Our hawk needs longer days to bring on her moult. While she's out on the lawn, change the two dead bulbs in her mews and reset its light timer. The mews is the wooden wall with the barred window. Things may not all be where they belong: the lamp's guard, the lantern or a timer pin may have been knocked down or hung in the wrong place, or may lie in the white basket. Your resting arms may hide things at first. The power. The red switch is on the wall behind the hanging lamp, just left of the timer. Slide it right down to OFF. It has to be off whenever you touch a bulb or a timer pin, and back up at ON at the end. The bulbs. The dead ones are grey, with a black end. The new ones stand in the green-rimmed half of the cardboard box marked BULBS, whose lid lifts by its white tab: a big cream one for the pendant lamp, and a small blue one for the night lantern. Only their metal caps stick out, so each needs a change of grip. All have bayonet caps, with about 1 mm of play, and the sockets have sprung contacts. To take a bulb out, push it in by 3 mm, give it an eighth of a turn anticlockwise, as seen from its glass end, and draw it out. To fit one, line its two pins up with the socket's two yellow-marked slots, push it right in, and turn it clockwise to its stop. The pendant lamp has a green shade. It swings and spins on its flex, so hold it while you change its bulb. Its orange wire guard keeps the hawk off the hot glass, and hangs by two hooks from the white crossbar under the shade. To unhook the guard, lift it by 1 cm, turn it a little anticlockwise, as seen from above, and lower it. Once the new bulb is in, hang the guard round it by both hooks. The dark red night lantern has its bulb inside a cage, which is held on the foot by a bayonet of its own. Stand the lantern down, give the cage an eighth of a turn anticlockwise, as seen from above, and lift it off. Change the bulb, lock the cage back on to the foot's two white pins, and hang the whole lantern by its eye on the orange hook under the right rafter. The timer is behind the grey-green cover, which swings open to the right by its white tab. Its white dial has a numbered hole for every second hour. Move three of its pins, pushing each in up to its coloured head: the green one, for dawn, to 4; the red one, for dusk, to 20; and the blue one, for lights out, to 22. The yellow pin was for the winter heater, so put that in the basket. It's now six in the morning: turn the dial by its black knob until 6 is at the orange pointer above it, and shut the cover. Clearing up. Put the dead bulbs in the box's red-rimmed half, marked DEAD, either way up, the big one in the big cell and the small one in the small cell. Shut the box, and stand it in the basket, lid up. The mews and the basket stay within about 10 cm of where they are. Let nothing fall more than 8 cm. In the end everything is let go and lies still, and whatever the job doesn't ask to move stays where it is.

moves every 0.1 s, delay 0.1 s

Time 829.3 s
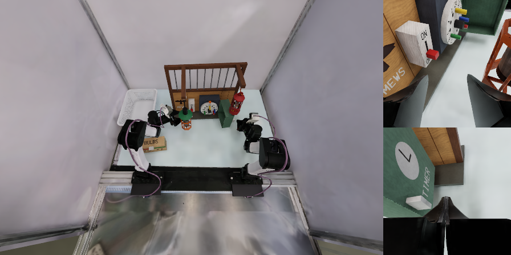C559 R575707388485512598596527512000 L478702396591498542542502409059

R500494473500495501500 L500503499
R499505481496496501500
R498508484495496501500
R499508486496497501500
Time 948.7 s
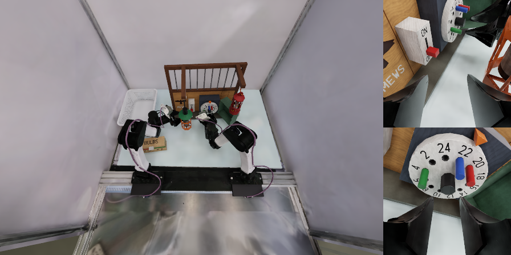C559 R526708402498499600585447501037 L478703396590499543543500410060

R503499502
R503498502
R503498502
R503499502
R503499502
R502500501
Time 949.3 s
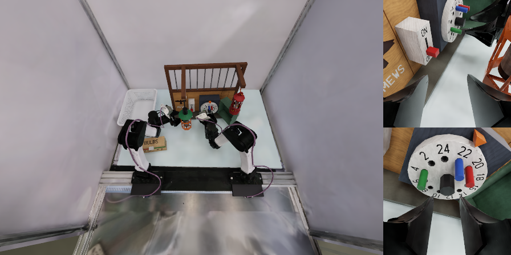C559 R526708402498498600585447501037 L478703396590499543543500410060

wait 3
R500500503500500498500
R500500507500500497500
R500500510500500495500
R500501511500500494500
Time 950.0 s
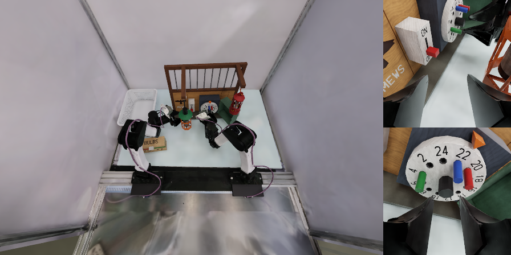C559 R527707404499498600584446500037 L478703396590499543543500410060

R500502511499499493500
R499503510499499493500
R498503507498498494500
R497505504498498495500
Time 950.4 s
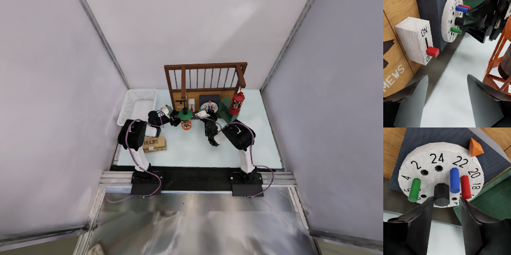C559 R527706407501496600582443497037 L478703396590499543543500410060

R497505501497498496462
R497505500498498497462
R500503500499500498474
R502501500499501500478
